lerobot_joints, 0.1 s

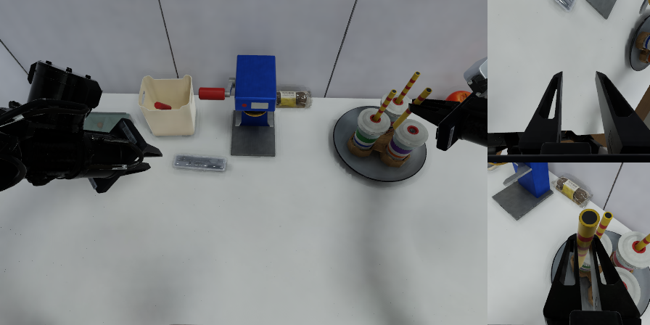R joints -11 100 -82 17 46 -31, 421 -288 243, 69 60 -41, 67 -74 7, 10. L joints -24 96 -100 57 -10 -63, 308 161 224, 44 -41 -80, 44 -68 59, 29. Camera 56 0 656, 50 2 -86, 3 -100 0
{"right_j1.pos": -11.4, "right_j2.pos": 100.1, "right_j3.pos": -82.4, "right_j4.pos": 17.3, "right_j5.pos": 46.1, "right_j6.pos": -31.1, "right_grip.pos": 11, "left_j1.pos": -24.5, "left_j2.pos": 95.7, "left_j3.pos": -99.7, "left_j4.pos": 57.2, "left_j5.pos": -10.3, "left_j6.pos": -62.6, "left_grip.pos": 30}

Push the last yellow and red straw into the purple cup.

{"right_j1.pos": -15.7, "right_j2.pos": 106.9, "right_j3.pos": -94.6, "right_j4.pos": 28.4, "right_j5.pos": 47.5, "right_j6.pos": -35.1, "right_grip.pos": 0, "left_j1.pos": -21.2, "left_j2.pos": 89.9, "left_j3.pos": -92.5, "left_j4.pos": 54.2, "left_j5.pos": -6.3, "left_j6.pos": -53.7, "left_grip.pos": 31}
